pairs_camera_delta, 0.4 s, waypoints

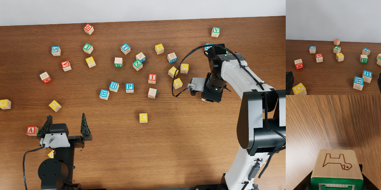R 253 5 930, 1 40 92, 30 -88 38, 29. L -235 72 743, -5 -91 42, 100 -6 -1, 101. Camera 910, -1 -37 -93

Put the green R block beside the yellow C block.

R: position x=-77 y=+3 z=-56 rotation rx=+1.4 ry=-3.0 rz=-7.3 grip=-15 | L: position x=+0 y=+0 z=+0
